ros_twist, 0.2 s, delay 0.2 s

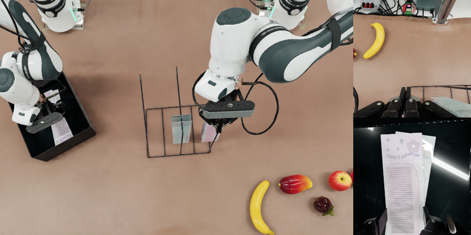R 494 -484 21, 0 1 -100, 49 -87 -1, 60. L 624 149 285, 43 1 -90, 5 -100 1, 5. Camera 864 28 1052, -34 -1 -94, 0 100 -1

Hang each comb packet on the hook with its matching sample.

right_twist: {linear: {x: -0.035, y: 0.061, z: 0.230}, angular: {x: -0.11, y: -0.17, z: -0.17}}
right_gripper: {position: 0.050}
left_twist: {linear: {x: 0.000, y: 0.000, z: 0.000}, angular: {x: 0.00, y: 0.00, z: 0.00}}
left_gripper: {position: 0.000}
